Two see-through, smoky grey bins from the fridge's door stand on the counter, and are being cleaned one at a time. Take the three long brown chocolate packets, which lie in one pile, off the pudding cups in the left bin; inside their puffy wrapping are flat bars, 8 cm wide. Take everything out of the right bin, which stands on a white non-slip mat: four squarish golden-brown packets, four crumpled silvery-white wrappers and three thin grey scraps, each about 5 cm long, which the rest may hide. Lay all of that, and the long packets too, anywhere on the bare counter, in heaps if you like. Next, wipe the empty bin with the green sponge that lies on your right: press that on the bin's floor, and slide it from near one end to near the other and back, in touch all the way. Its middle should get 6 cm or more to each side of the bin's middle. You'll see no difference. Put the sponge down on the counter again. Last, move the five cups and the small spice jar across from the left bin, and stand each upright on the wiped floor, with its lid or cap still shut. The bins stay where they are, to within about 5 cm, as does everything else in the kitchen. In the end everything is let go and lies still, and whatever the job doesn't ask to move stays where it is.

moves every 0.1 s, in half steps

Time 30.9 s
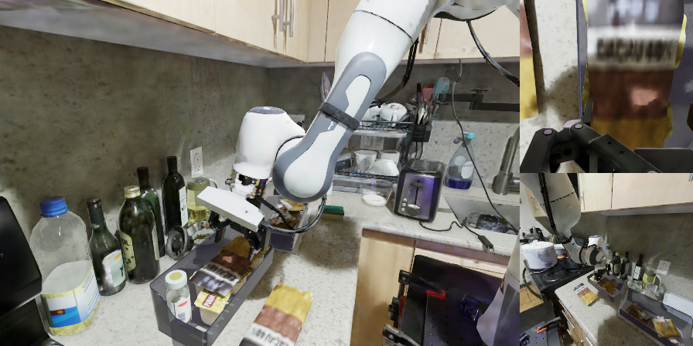C518 R487599392479597509413477543087e584460364

R487556500501504498500
R492540498499504496500
R495530496500502494500
R494524498500502494500
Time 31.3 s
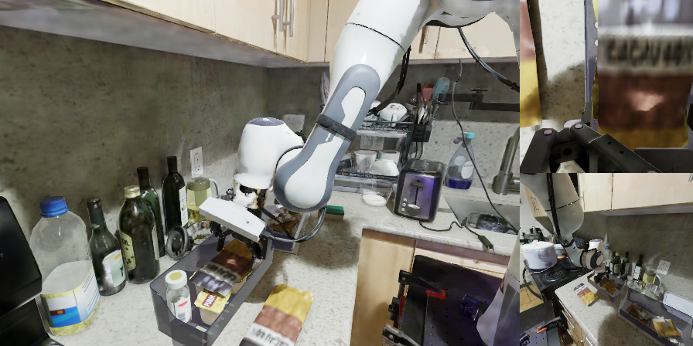C518 R489604391480598508413479544087e581462366

R494520498500502494500
R494518498500502494500
R492516499500502494500
R492514499
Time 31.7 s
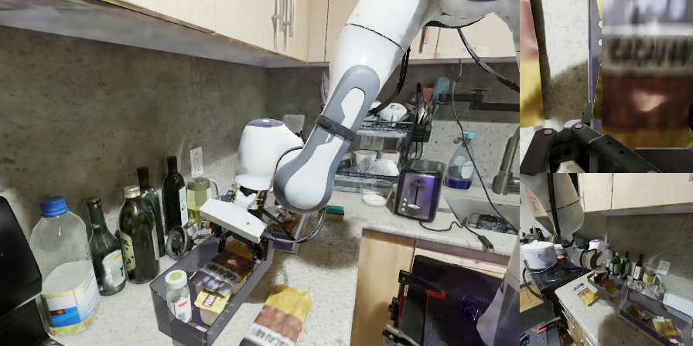C518 R489604391481598508412480544087e581462366

R490514499
R485514501
R480514502
R477512505
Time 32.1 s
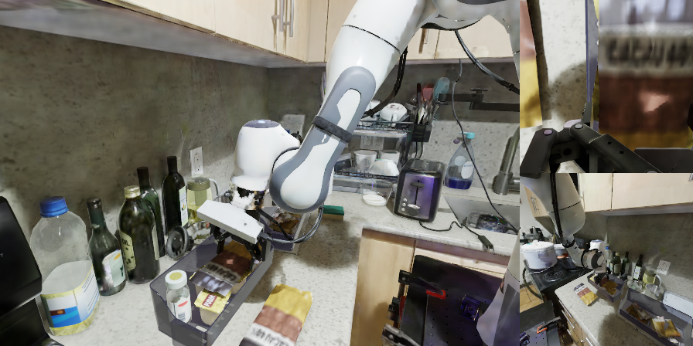C518 R488605391483598508412481544087e580463366

R477510507499502496500
R481510506498502493500
R482510505497502491500
R485512499494502487500
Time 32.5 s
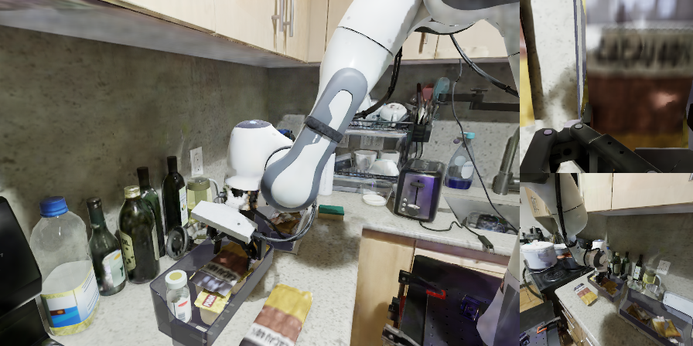C518 R487606393485599508412483544087e579464367

R490512499492502485500
R492512498490500484500
R494512500490498484500
R495512503490498484500
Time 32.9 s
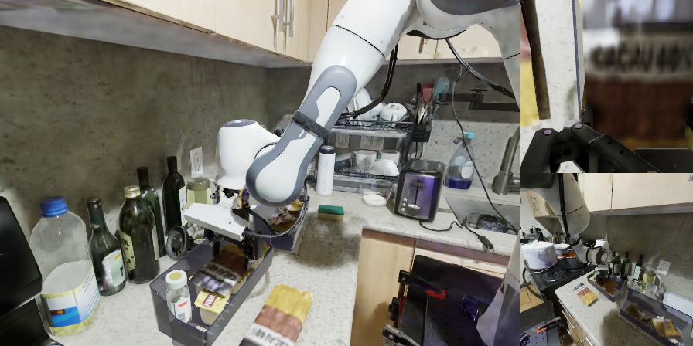C518 R486607392494600505411493546087e577466368

R495512503489498484500
R494510500490498486500
R494506500490498491500
R492504499493498496500
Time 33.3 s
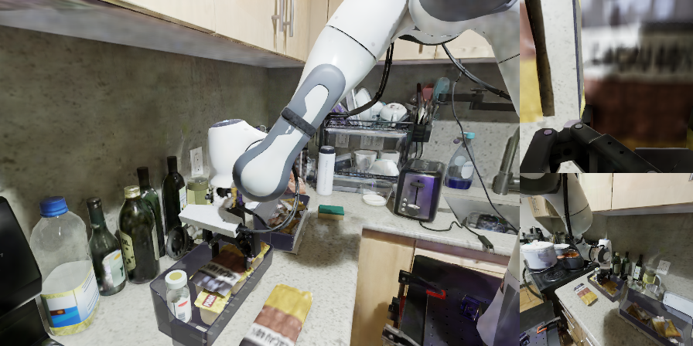C518 R486608392501600501411500546087e575468369

R492502499
R492500499497498501500
R494500500
R494500500
R494502500
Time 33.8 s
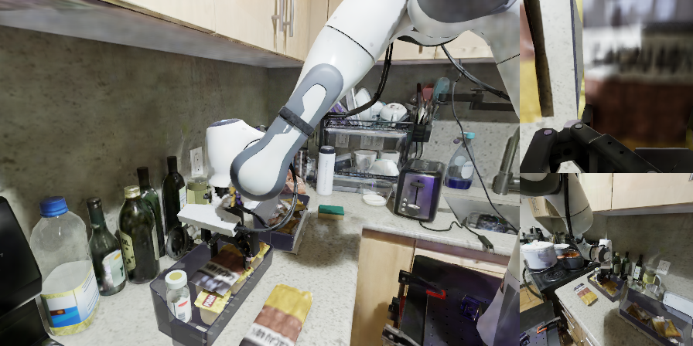C518 R486607392501600501411500546087e575468370

R496502501497498501480
R496502501497498501480
R496502501497498501484
R498504499497500501489
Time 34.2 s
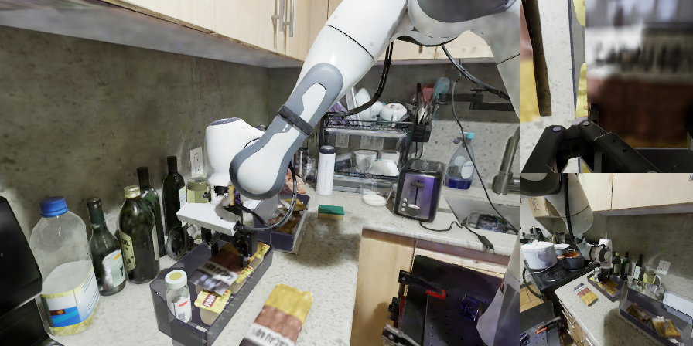C518 R485607393500600501411500546078e575468370

R500506500497500501490
R500506500497500501490
R498506499498500499490
R498506499
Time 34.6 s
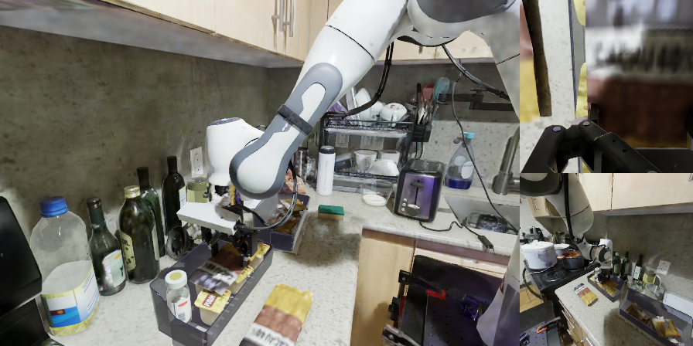C518 R485607393500600500411500546078e575468370

R498504499
R498504499
R498504499
R498504499
R498504499
R498504499
R500504500
R498504499
R498504499
R500504500
R500504500
R503486499
R505466497
R517444487
R528424478
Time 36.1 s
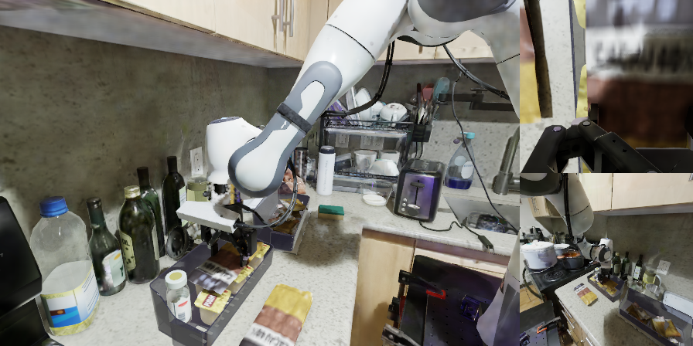C518 R485606392500600498411501546078e576468370

R550424451504500501490
R570432428504500506490
R596448405506500506490
R609460393508502509490
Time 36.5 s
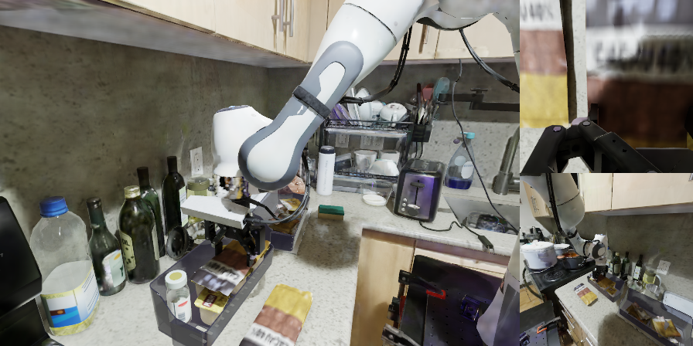C518 R489600384499600497410500544078e581462366

R617472387508504509490
R620478386508506509490
R604510408508506509490
R586540429508506507490
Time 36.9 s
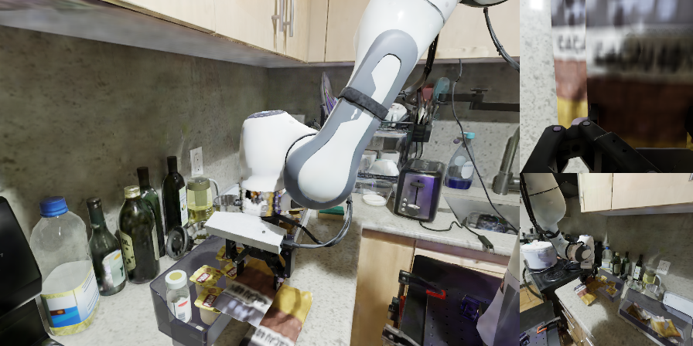C518 R504602365497600498410498543078e589456357

R559566462506506506490
R532580485506506506490
R517572499505506504490
R508562502504506501490
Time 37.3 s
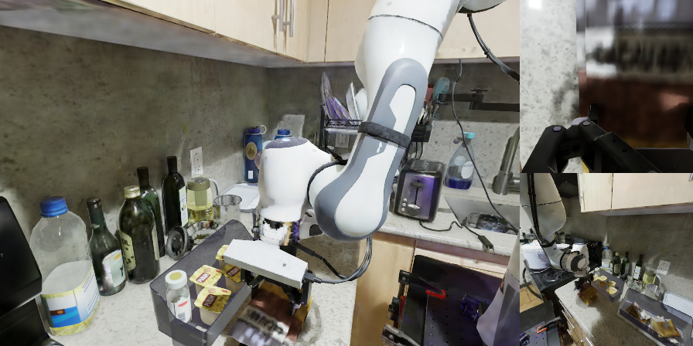C518 R511613362496600499410497544078e585458358

R506542500
R504526499503504499490
R509512499503504497490
R515504501504502495490
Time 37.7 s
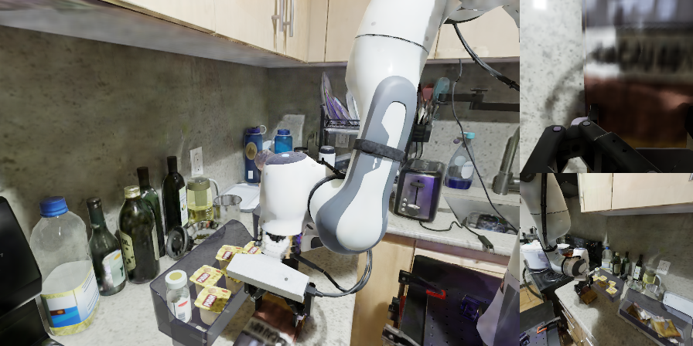C518 R512618361498600498410499544078e580461360

R515500501504502495514
R515500501504502495510
R510498501504502495510
R508496502
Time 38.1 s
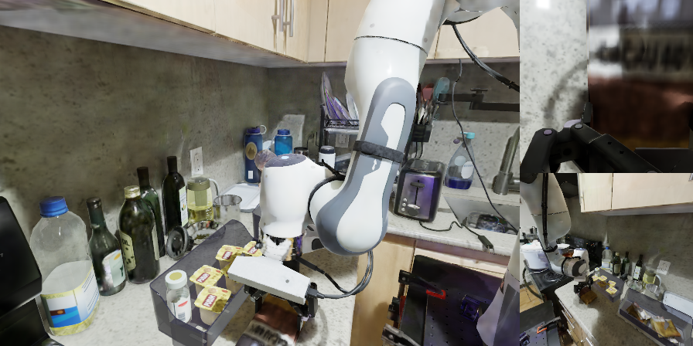C518 R514619361500600498410501544087e580461360

R506492502
R503492503
R501490503
R501490503
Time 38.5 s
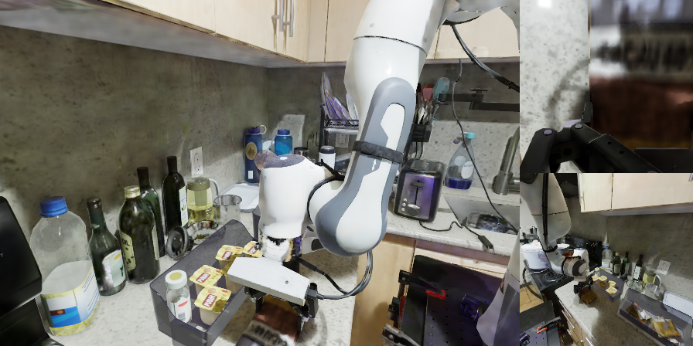C518 R514619361500600498411501545087e580461360

R501490503
R503492505
R503494505
R503496503
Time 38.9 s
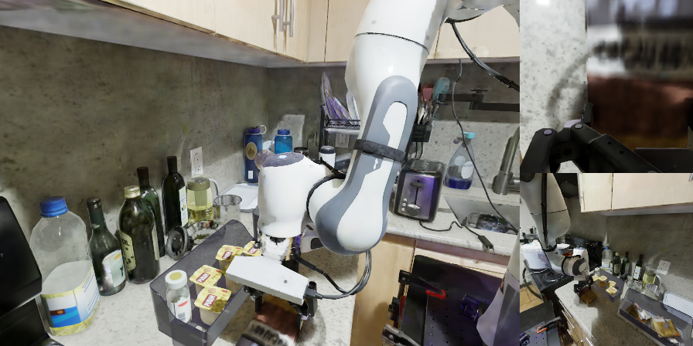C518 R514618361501600500411501545087e580461359

R504498499
R505500497
R505500497
R505500497
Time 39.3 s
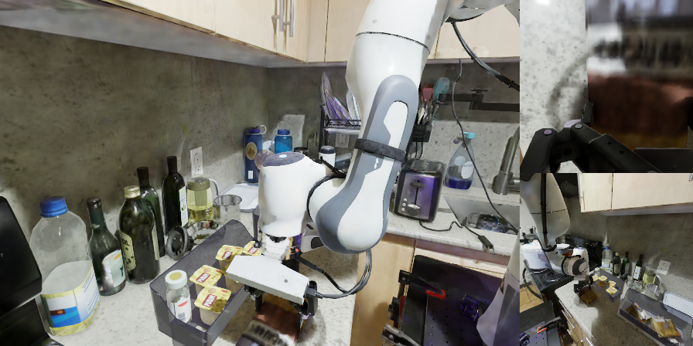C518 R514618361501600500411501545087e581461359

hold
hold
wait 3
R501482498
R503462499
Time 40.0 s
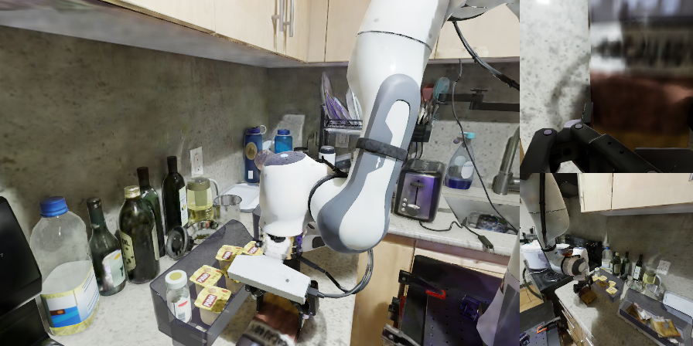C518 R514617361501600500411500545087e582459358

R508418501499500497500
R516378503
R527358534497498495500
R536354564
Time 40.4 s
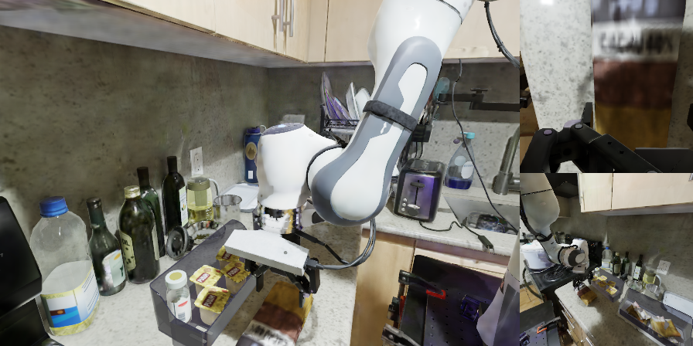C518 R515603363502600500412502547087e592454354

R547390612
R552426643497496501500
R555464665
R554488676495496503500
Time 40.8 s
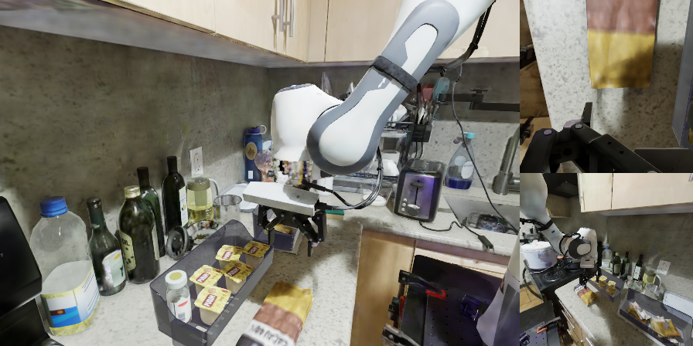C518 R522590384502600502412501547087e605449351

R549500672495496503500
R542504666495496503500
R527504656495480503500
R516508650495462503500
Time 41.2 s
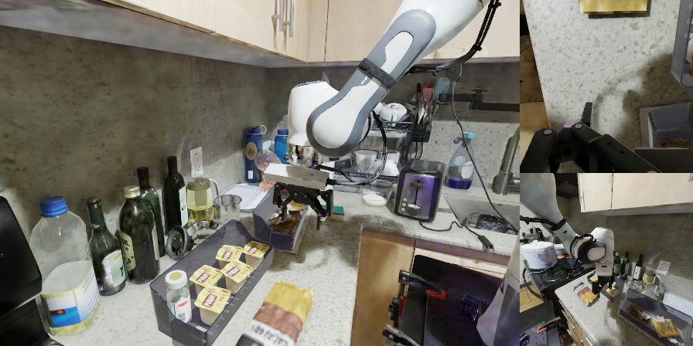C518 R530588406501600502411500546087e607449355

R501512639497436501500
R492516632498418499500
R484518619498404499500
R479518609501398498500
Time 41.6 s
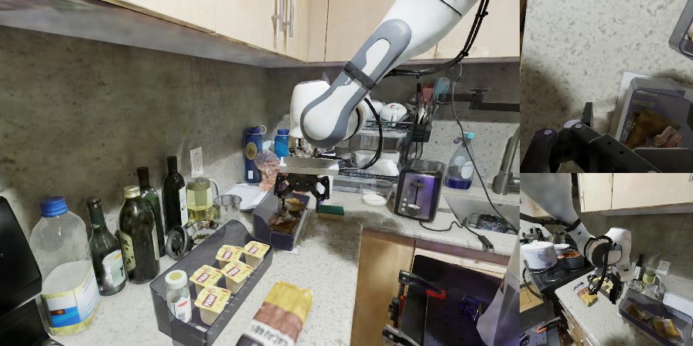C518 R532588424499600503401499513087e604451361

R479520596501396498500
R477518589501394498500
R476518580503394499500
R475518576503392499500
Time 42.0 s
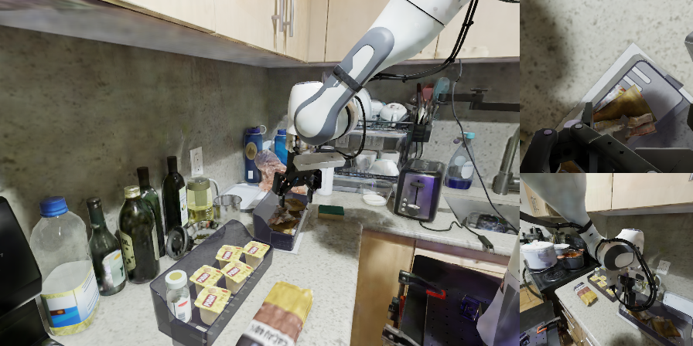C518 R530588437497600505410500457087e601454368

R472520571503392499500
R471520568503392499500
R472520567503392499500
R472520567503392499500
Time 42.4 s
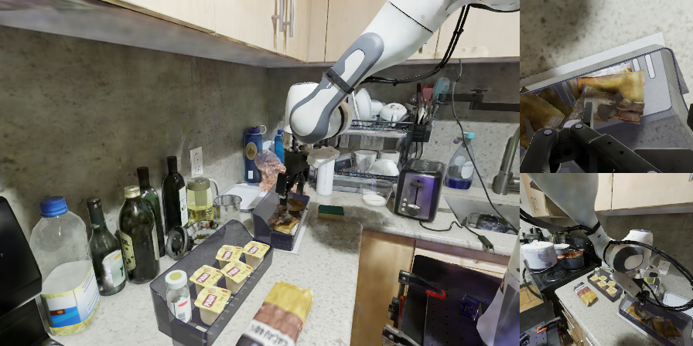C518 R528588445496600506443502418087e600456373

R472520567500394500500
R474520565500396500500
R476518561500406500500
R476518555500416500500
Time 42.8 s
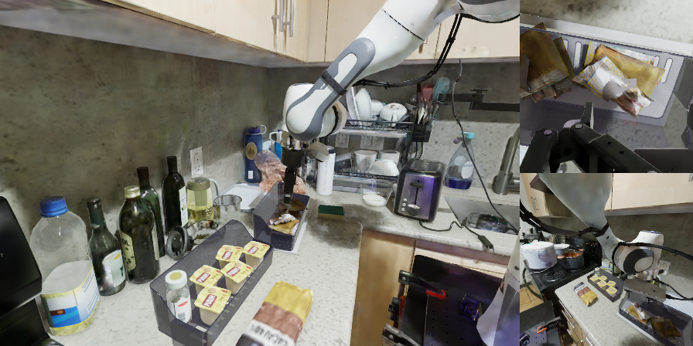C518 R526589452494600505488505401087e599459379

R477518545500434500500
R479516537497448501500
R482516530497462501500
R485514527497472501500
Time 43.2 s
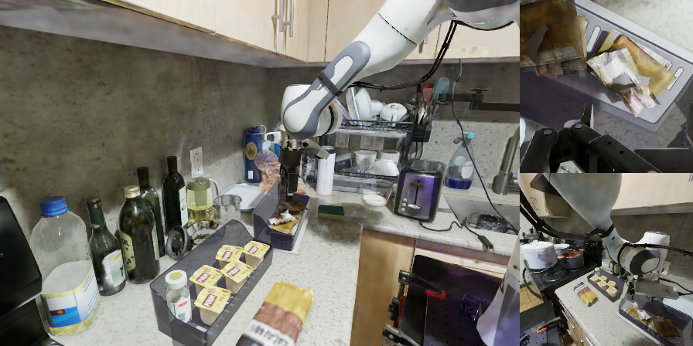C518 R525589456493600505512505401087e599461382

R486512523497480501500
R487512519497486503500
R491512516497490503500
R491512516497494503500
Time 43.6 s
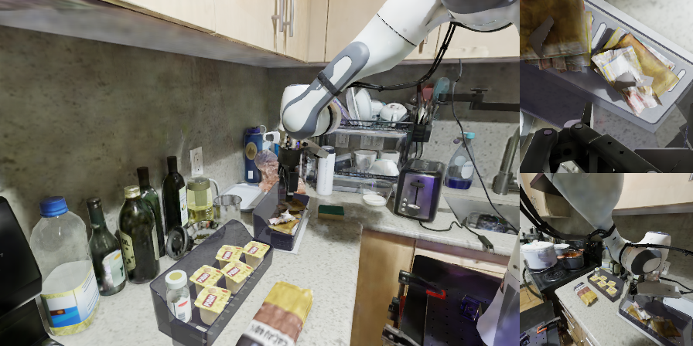C518 R524589456493600504516506401087e599461383

R491514514497494503500
R491514514497494503500
R492512512
R494510511
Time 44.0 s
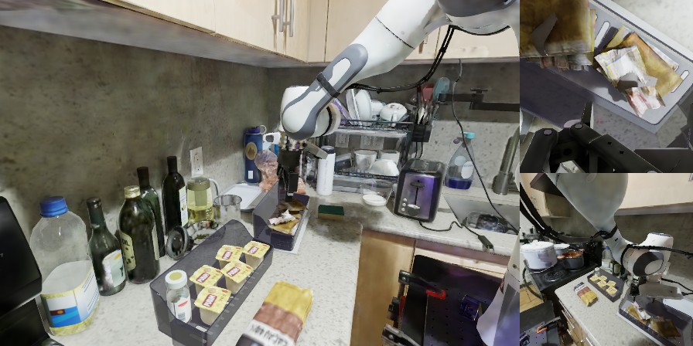C518 R524590458492600503519505402087e599462384

R494504504
R496500501
R497498497
R499496496
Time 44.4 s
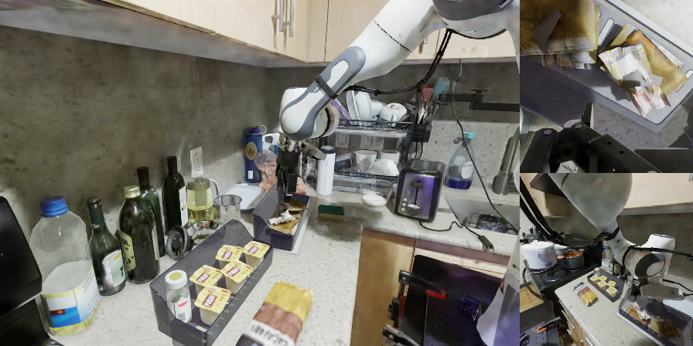C518 R523591459491600503519505402087e599463386

R501496496
R503498497
R503498497
R503496497
R503496497
R503496497
R503496497
R503496497
R503498497
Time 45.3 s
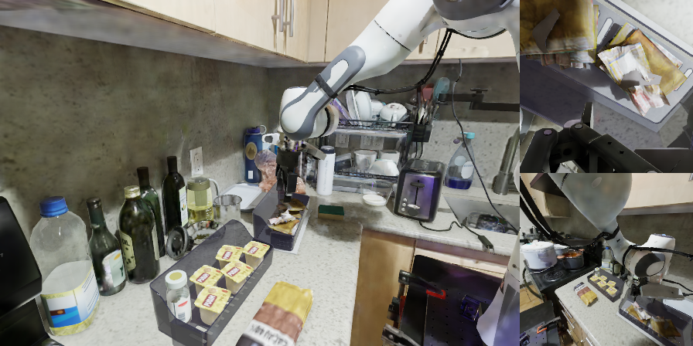C518 R523591459491600503519504402087e599463386

R503498497
R503500497
R503500497
hold
hold
